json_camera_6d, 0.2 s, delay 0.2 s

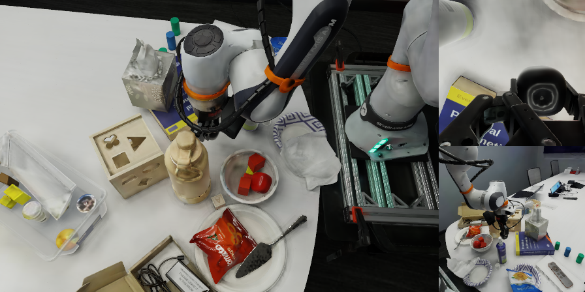R -23 -45 872, 1 40 92, -51 79 -34, 51. Camera 848, 0 -46 -89
{"arm": {"position": [-0.023, -0.045, 0.872], "rotation": [0.859, 0.464, -0.217, -0.512, 0.790, -0.338], "gripper": 0.051}}

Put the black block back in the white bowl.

{"arm": {"position": [-0.011, -0.047, 0.867], "rotation": [0.863, 0.444, -0.240, -0.503, 0.794, -0.342], "gripper": 0.011}}
